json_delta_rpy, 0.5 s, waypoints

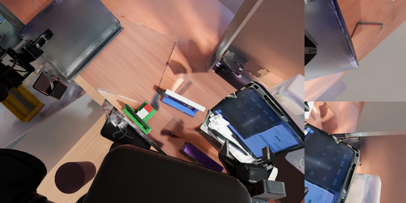R 253 -222 214, 94 17 -28, 17 -98 0, 107. L 421 519 113, 93 -14 -33, 11 -75 65, 0. Camera 154 28 853, 19 6 -98, 31 -95 0

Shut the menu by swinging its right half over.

{"left": {"position": {"x": 13.4, "y": 23.6, "z": -50.4}, "rotation": {"roll": 0.0, "pitch": -0.3, "yaw": 0.3}}}
